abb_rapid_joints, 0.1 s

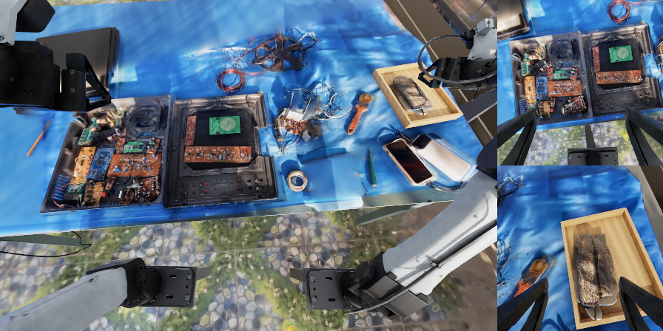R joints -36 131 115 -37 -27 -26, 517 -503 128, 70 7 -72, 3 -100 -7, 77. L joints 12 76 98 -85 6 12, 272 269 311, 47 -1 -88, -3 -100 -1, 98. Camera 56 0 541, 42 1 -91, 1 -100 -1
T_ROB_R: MoveAbsJ [-35.5,131.3,115.2,-37.4,-27.4,-26.1], vmax, fine, tool0;
T_ROB_R: g_MoveTo 77.1;
T_ROB_L: MoveAbsJ [12.2,76.3,98.4,-84.6,6.2,12.4], vmax, fine, tool0;
T_ROB_L: g_MoveTo 98.2;

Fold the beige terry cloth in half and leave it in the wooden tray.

T_ROB_R: MoveAbsJ [-37.5,124.6,113.5,-41.5,-22.4,-30.1], vmax, fine, tool0;
T_ROB_R: g_MoveTo 78.8;
